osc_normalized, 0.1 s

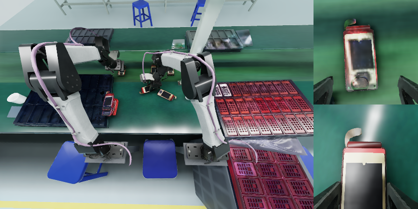R 393 47 28, -23 52 -82, 95 31 -6, 54. L 541 280 63, 51 -3 -86, -5 -100 0, 75. Camera 22 -20 558, 41 3 -91, 2 -100 -2

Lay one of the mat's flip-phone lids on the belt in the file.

[-0.075, -0.066, 0.028, -0.001, 0.006, -0.054, 0.16, -0.023, -0.032, -0.005, -0.001, 0.004, -0.052, -0.70]
